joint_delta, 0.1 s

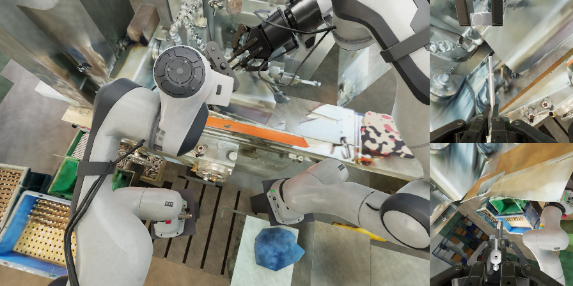R joints 29 -33 -13 -117 48 93 63, 331 -23 630, -14 80 -58, -75 -47 -47, 16. L joints -9 -54 -23 -131 -6 109 36, 317 73 554, 51 -4 -86, -77 -46 -44, 5. Camera -44 52 1059, 33 -2 -94, -10 -99 -2

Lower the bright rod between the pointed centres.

R505519502484520522492484 L497492500495500500500495
